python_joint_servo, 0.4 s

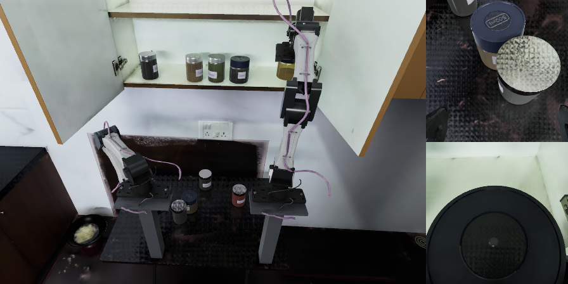R joints -10 85 116 -67 -5 -5, 369 -310 840, 81 -6 -58, -6 -100 1, 86. L joints 44 178 45 34 49 105, 182 257 150, 45 -62 -64, -82 -57 -3, 89. Camera -650 -41 1141, 81 4 -58, 5 -100 0
right.servo_j([-0.182, 1.484, 2.026, -1.164, -0.092, -0.080])
right.gripper.move(0.086)
left.servo_j([0.774, 3.109, 0.781, 0.587, 0.862, 1.836])
left.gripper.move(0.089)

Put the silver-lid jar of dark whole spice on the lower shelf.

right.servo_j([-0.196, 1.655, 2.111, -1.088, -0.110, -0.084])
right.gripper.move(0.045)
left.servo_j([0.759, 3.235, 0.817, 0.633, 0.905, 1.853])
left.gripper.move(0.090)
